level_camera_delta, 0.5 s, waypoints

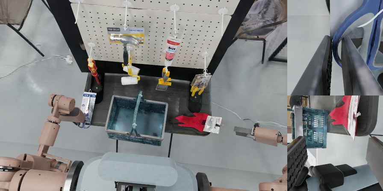R 490 1276 357, -83 45 33, 46 89 -3, 60. L -352 1400 438, 12 99 -1, 99 -12 -11, 8. Camera 1422, 1 92 40, 100 -1 0

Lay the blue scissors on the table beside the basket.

R500500500500500500501 L500504499500500500492
